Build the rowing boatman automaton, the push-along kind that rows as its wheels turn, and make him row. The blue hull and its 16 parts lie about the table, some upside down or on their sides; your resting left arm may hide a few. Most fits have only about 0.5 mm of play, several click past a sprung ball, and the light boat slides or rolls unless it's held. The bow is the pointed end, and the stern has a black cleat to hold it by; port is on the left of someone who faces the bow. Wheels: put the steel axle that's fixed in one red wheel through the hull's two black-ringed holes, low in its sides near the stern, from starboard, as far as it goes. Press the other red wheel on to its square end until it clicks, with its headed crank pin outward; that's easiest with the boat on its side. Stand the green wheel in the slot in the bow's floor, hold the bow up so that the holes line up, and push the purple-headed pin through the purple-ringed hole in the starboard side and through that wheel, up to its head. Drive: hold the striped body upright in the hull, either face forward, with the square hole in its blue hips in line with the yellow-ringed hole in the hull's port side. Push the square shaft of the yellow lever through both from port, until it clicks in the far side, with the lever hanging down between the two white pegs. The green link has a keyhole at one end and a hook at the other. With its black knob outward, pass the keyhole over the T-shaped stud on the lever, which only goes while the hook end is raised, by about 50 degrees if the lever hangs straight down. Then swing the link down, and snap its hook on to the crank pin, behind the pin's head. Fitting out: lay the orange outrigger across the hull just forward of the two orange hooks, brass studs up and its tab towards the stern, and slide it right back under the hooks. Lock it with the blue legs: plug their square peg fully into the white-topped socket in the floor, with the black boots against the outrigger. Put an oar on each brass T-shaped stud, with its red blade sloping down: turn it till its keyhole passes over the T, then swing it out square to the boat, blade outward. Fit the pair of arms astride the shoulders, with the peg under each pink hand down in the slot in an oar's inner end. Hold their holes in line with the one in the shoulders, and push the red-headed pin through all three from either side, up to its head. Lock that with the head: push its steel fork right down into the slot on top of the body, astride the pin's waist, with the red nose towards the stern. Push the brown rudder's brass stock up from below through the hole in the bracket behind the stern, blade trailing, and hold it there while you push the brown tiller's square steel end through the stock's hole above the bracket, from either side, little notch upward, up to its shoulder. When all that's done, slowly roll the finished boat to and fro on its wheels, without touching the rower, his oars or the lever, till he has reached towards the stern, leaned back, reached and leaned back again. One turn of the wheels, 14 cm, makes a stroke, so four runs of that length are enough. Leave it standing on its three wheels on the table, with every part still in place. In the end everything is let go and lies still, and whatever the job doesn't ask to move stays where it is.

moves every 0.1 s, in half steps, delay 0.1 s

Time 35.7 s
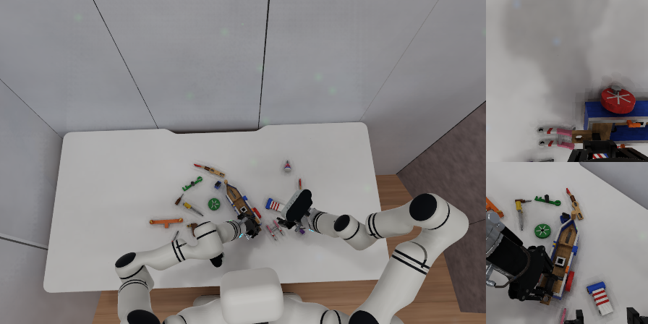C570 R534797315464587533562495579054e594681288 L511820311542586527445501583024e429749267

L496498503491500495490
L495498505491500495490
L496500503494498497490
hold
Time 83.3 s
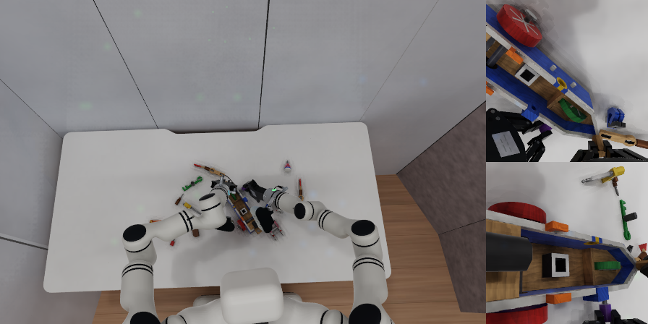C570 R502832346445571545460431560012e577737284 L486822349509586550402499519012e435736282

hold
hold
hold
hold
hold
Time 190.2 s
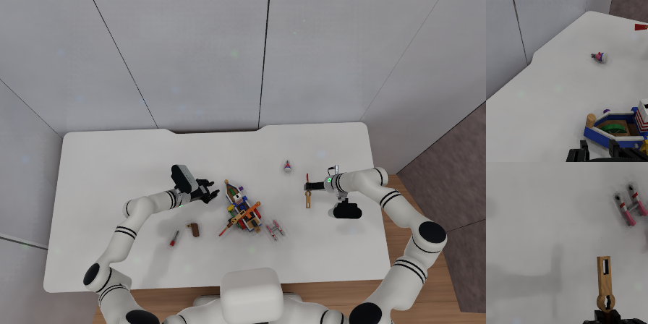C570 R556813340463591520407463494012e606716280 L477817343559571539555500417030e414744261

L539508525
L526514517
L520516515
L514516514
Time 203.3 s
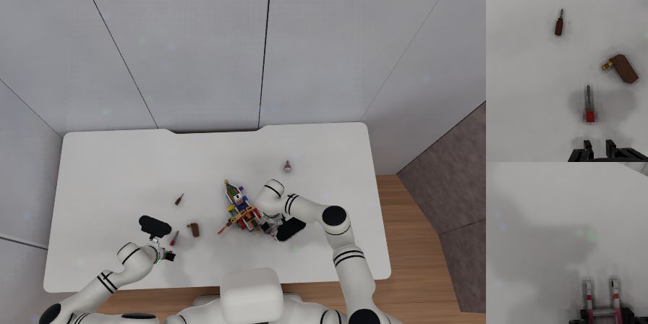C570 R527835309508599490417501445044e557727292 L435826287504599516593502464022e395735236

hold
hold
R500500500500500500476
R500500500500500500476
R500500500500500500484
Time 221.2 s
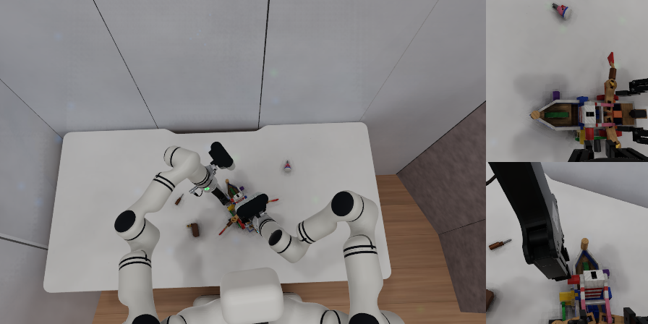C570 R505812323475583550587497549047e563708298 L487805328532594491552475418021e435722289

R584506558510534501500 L487440509
R593518568514540502500 L491460505
R599536568516542502500 L496480502
R593546564514540504500 L500492502
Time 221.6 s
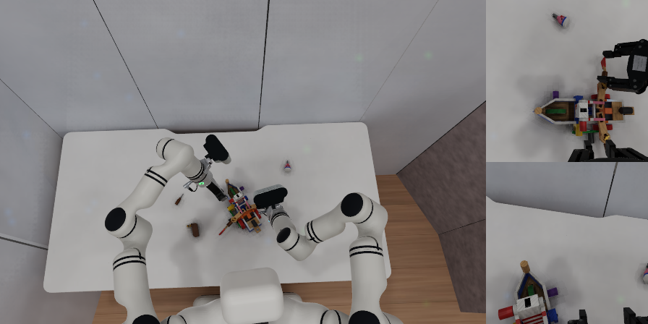C570 R522813336488578562597496525047e569713297 L484795329532594491552475418021e432718290

R586558557513536506500
R582562556515534506500
R556554533510524503500
R532538516506514503500
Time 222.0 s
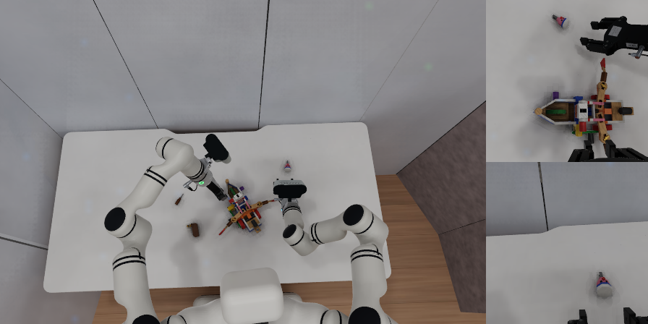C570 R540823350503570572600498498047e573725292 L484794329532594491552475418021e432717290

R507520505
R502508498
R494502497
R496502498
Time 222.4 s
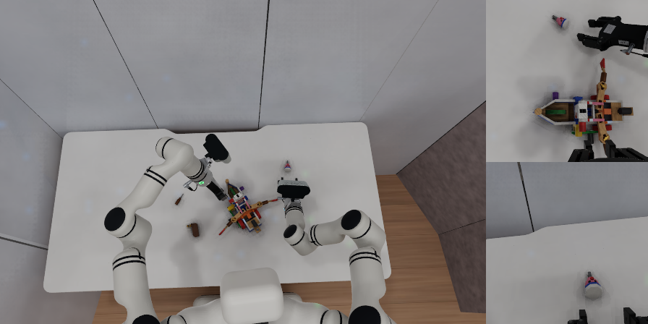C570 R543827351505569573600499494047e572729290 L484794329532594491552475418021e432717290

R496502498
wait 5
R501502508500500500494
R502502514500500500494
R502506531
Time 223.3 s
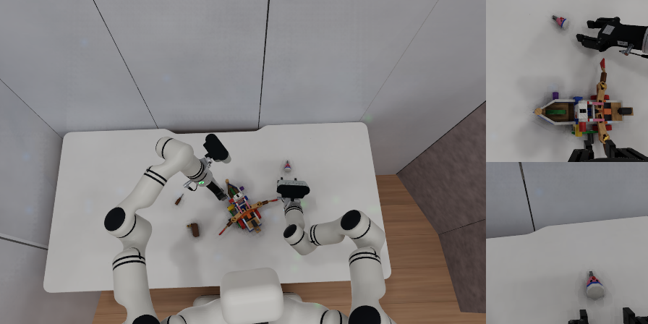C570 R542827352505569573600500494044e572730290 L484794329532594491552475418021e432717290

R503508543
R502508547
R501512542
R498514530
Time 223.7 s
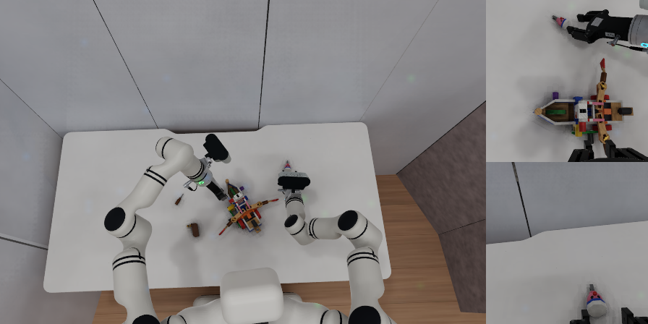C570 R544830361505569573600499494042e570731290 L484794329532594491552475418021e432717290

R497516522
R496516516
R498516514
R499514508
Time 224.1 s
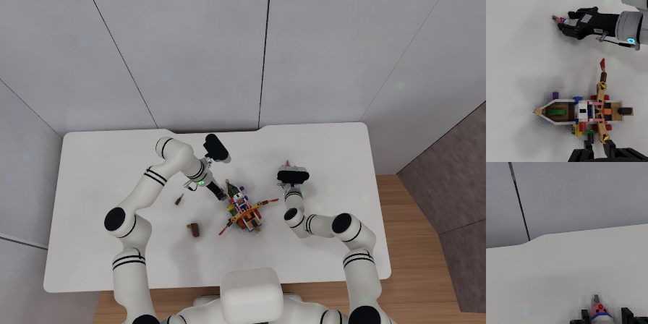C570 R544832365505568573600499494042e567733289 L484794329532594491552475418021e432717290

R500508504
R500504500
hold
hold
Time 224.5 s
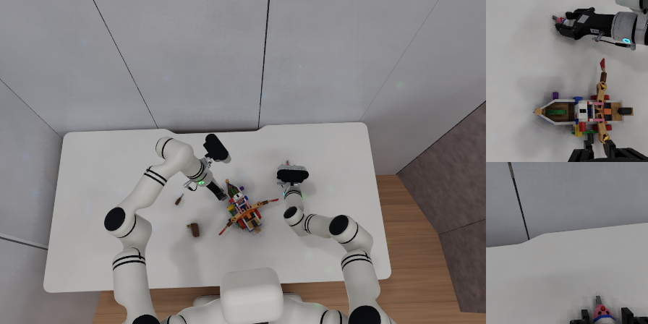C570 R543833366505568573600500494042e566734288 L484794329532594491552475418021e432717290

hold
R500502500500498500467
R500502500500498500467
R502500500500500500479
R502498502500500500486
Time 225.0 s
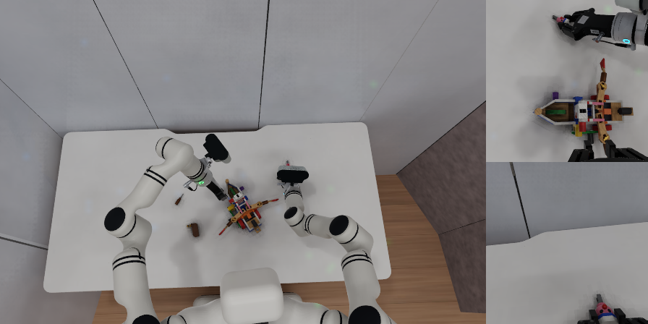C570 R543834366504569573600499495024e566734288 L484794329532594491552475418021e432717290

R500500502500500500486
R500500500500500500486
hold
hold
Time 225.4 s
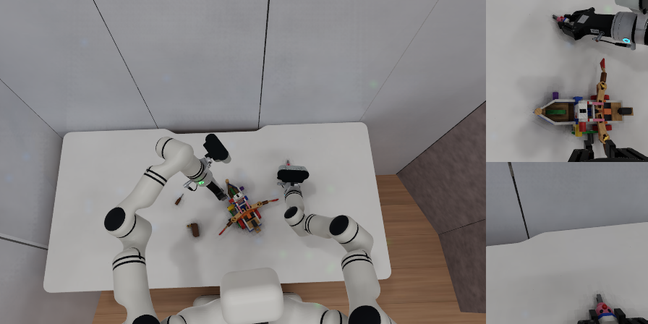C570 R544834366504569573600499494024e566734288 L484794329532594491552475418021e431717290

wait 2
R500494500 L497504490497500496500
R500490500 L494508481493502491500
R500476502500502502490 L486518464484502482500
R500466502 L484524452477500475500
R486458496498518520490 L485526458480498481500
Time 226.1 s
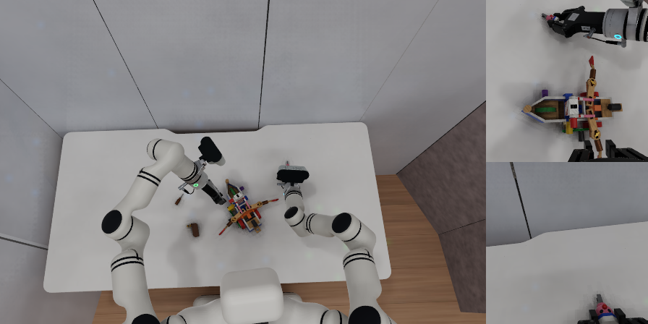C570 R543831365504569572600500494024e568732289 L483796324541590484546464419021e429719289

R471458487493534537490 L494518469486498486500
R457458475488550553490 L500506484493498491500
R448460466484562565490 L499504494
R442462463482566564490
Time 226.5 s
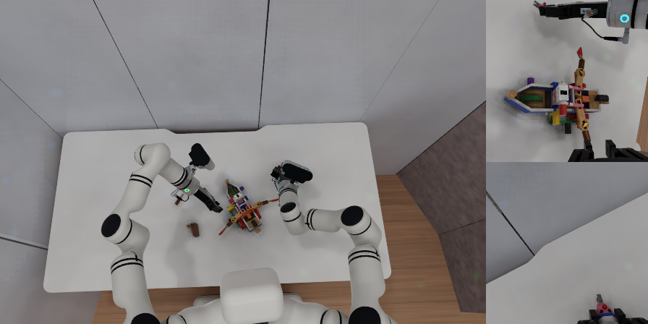C570 R534823360501575566588531464024e571726292 L481799319548585477544454423021e429722287

R444466461480568562490
R445466457479570560490
R445468455475572557490
R441470455473574553490
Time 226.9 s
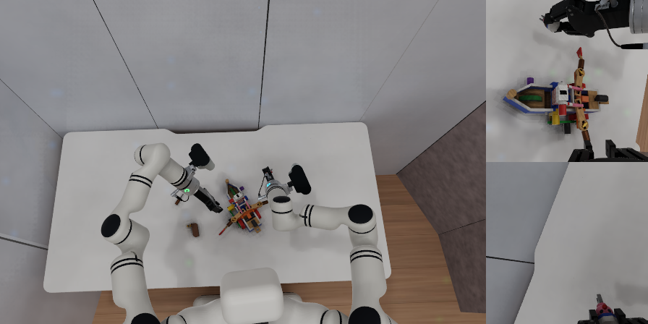C570 R522815353495583556535554423024e572726292 L481799319548584477544454423021e428722287

R437470452474574551490
R433468452472574549490
R435470452470576547490
R433468454469578541490
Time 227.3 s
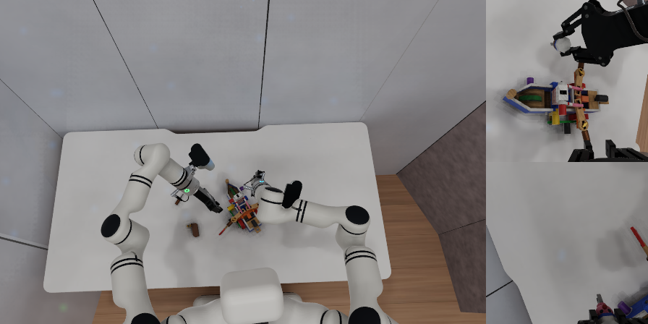C570 R509807344489590543466537414024e567728292 L481799319548584477544454423021e428723287

R433470452467578538490
R442478459472562531490e452506494
R458488465477548521490
R479502477487528510490
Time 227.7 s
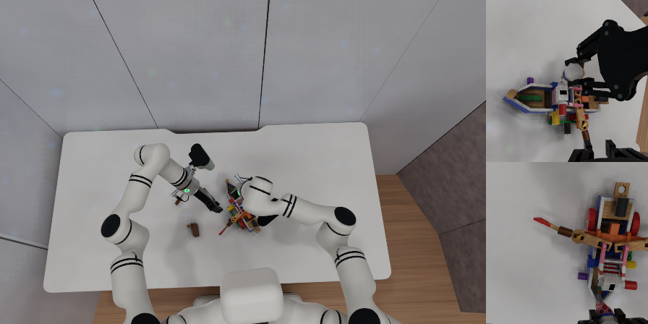C570 R497801336483594531420505441024e558728291 L481799319548584477544454423021e428723287

R490510487496508503490
R499512494
R500510496
R500506498e500492504
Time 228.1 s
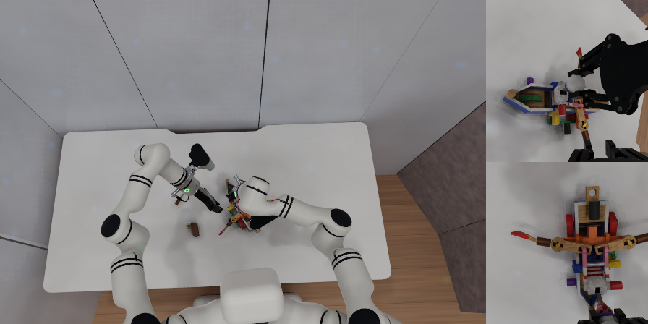C570 R495802334483594528415500448024e556729290 L481799319548584477544454423021e428723287

Re499490506
R502496504
R502498504
hold
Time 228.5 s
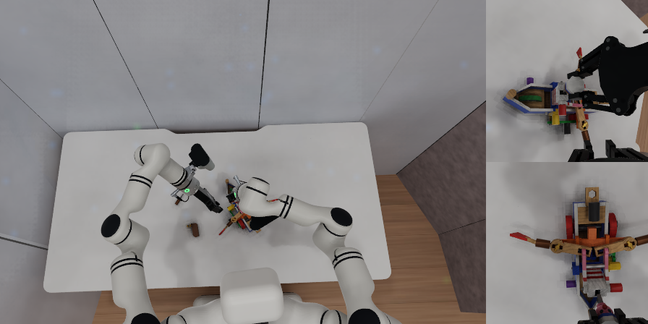C570 R495803334483594528415500448024e556729291 L481799319548584477544454423021e428723287

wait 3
R498502502498502502490
R496504502497502506490
R498504502
R502506498
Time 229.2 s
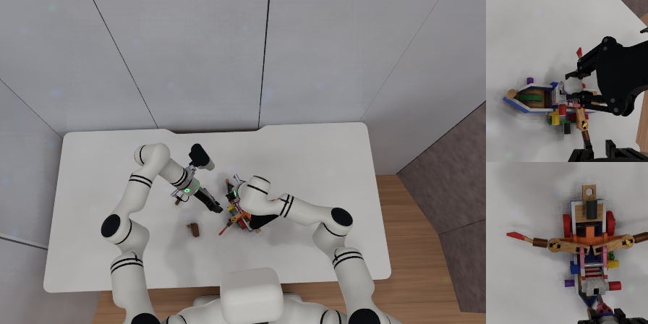C570 R494803334481594528414498448024e556729291 L481799319548584477544454423021e428723287

R502504500
hold
hold
hold
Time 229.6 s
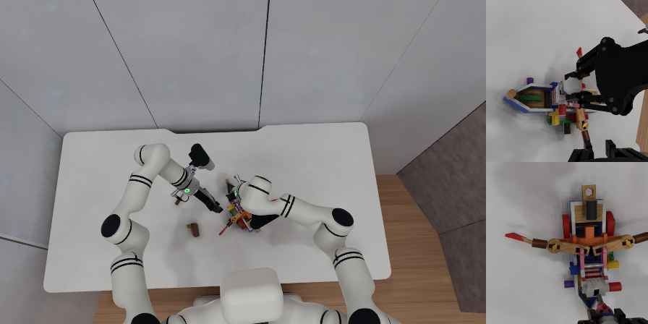C570 R494804334481594527414497448024e557729290 L481799319548584477544454423021e428723287

hold
R502500498
R502504498
R502506500
R502506500
R502506498e502490504
R500506498e501490506
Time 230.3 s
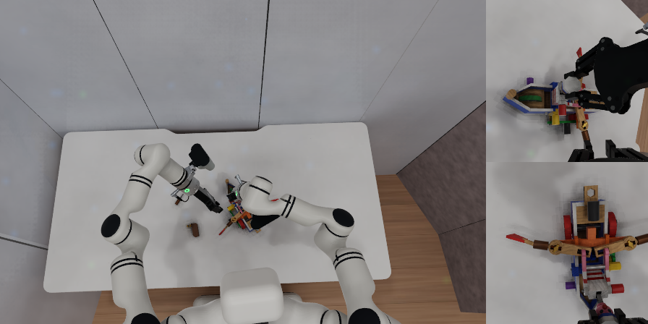C570 R495805334481594527414497449024e557729290 L481799319548584477544454423021e428723287

R500500502
R498502502
R500506500
R500506498
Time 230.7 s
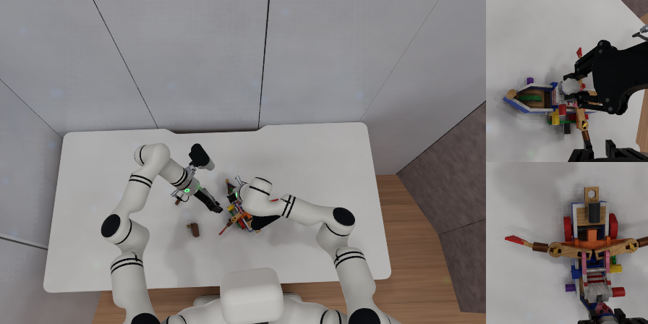C570 R495806334481594527414497448024e558729291 L481799319548584477544454423021e428723287

R500506498
R500508498
R500508498
R500508496e500492504
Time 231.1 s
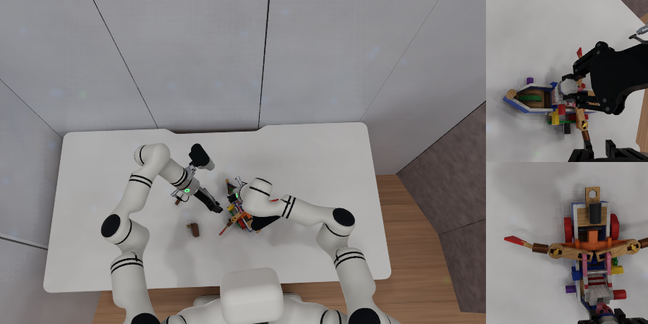C570 R495807334481594527414497448024e558729291 L481799319548584477544454423021e428723287

R500506498e501490506
R500500502
R500504500
hold
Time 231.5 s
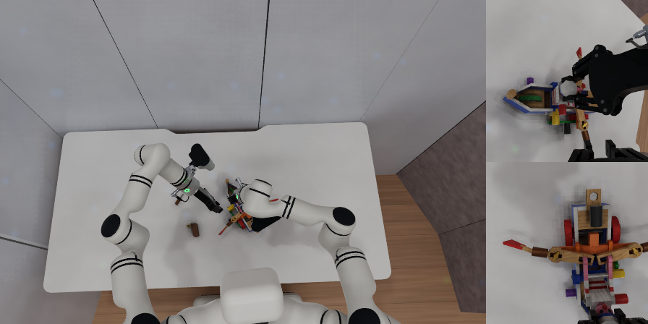C570 R495808333481594527414498448024e559728291 L481799319548584477544454423021e428723287

hold
hold
hold
R500502498498500500514 L500500500500500500517
R500502498498500500512 L500500500500500500517
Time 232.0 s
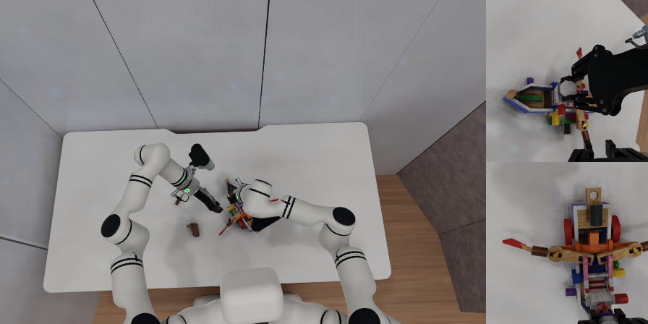C570 R495809333481594528414497448025e559729291 L481799319548584477544454423025e428723287

R500500498498500500509 L500500500500500500510
hold
hold
hold
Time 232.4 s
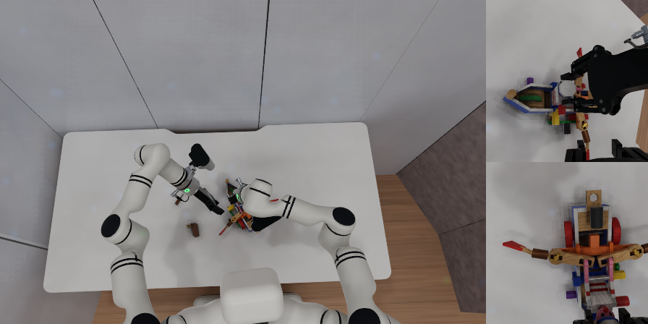C570 R496809333481594527414497449034e559728291 L481799319548584477544454423037e428723287

hold
R500494500 L494506499508512501500
R502488498 L488510497514524500500
R505476495 L470524494529550497500
R507468495 L456534495541570497500
R507462491500504502500 L448538494543578497500
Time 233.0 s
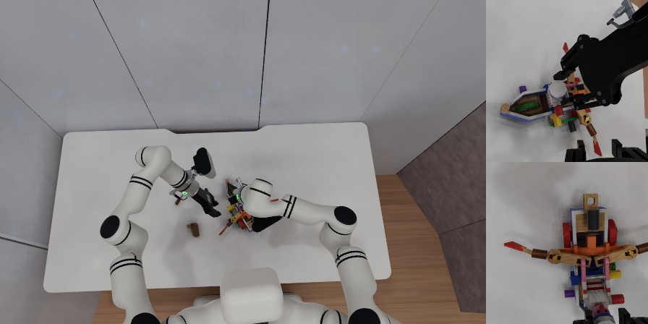C570 R496806332481595526414497448034e560728291 L478802318544587478518467407037e427724286

R510460487497508506500 L446538494543584497500
R508456471485528522500 L447540492540586499500
R507454457474548535500 L447540492538588499500
R510458447463558540500 L447538492534588500500e479496491
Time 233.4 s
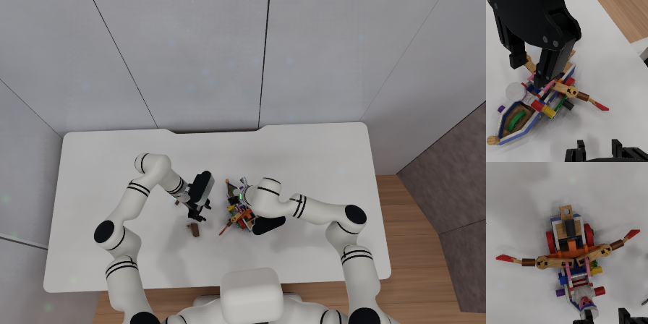C570 R495796326473594522409482463034e566727292 L468810316534592481454499411037e423726284

R511458443457562541500 L444538493532588502500e477494491
R511472457466546528500 L448536496530586502500
R510486471478528517500 L450536494526584501500
R506494485489512509500 L464526494516558502500
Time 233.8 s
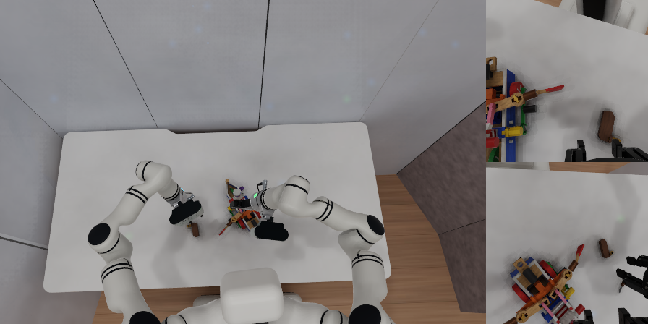C570 R496788317456589512411455506034e576733287 L458818315523596485409516462037e419726282

R504500497 L474516497510534503500
L486506500506518501500
L490502501
L494500501
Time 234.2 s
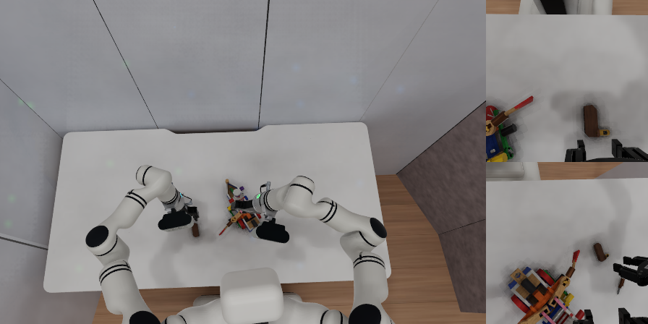C570 R496788315454588511412453510034e577734286 L455821314519597486403517485037e418727280

L496500502
L496500502
L496498502
L496500502
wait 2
L500504498500500502493
L503510494500500502493
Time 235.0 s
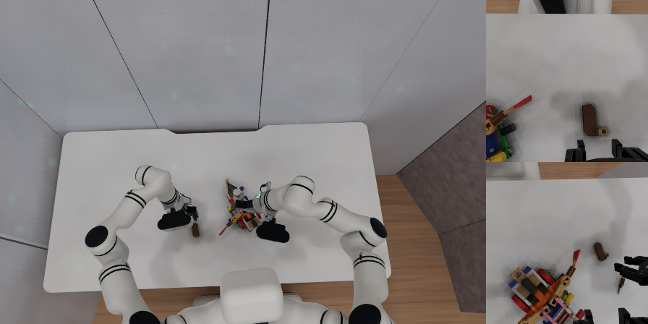C570 R497788316454588511412453510034e577734286 L454821314519597486403517485037e417727280

L505512491500500500495
L505508491
L505510493
L507512493
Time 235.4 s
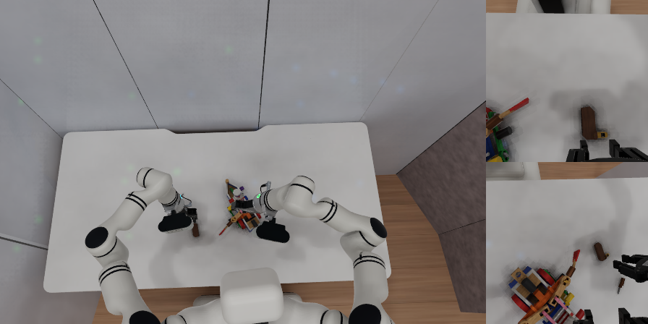C570 R497788316454588511412453510034e577734286 L454823313518597487402516485031e417727279

L507512489
L505512489
L505510491
L505510491
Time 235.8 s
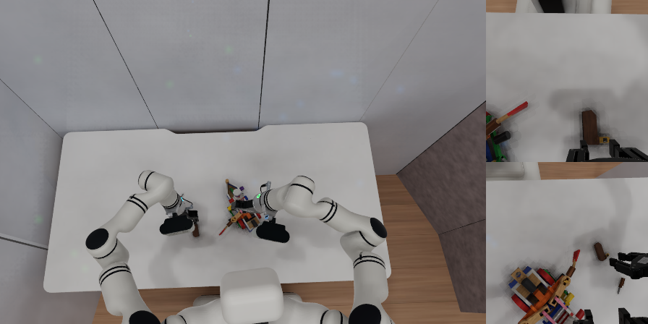C570 R497788316454588511412453510034e577734286 L455825312518597487402516485031e417729279

L505512491
L505512491
L507512491
L507510493
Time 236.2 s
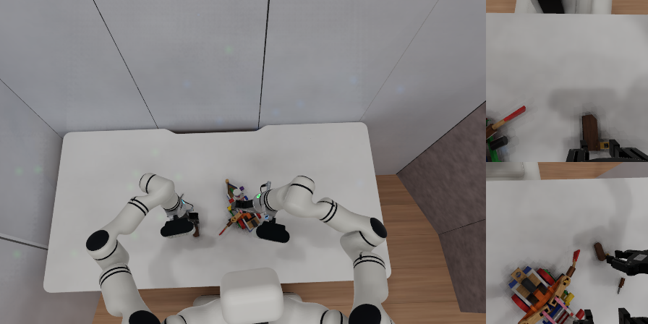C570 R497788316454588511412453510034e577734286 L455827310518597487402516485031e417730278

L505510493
L505512493
L507514491
L507514491
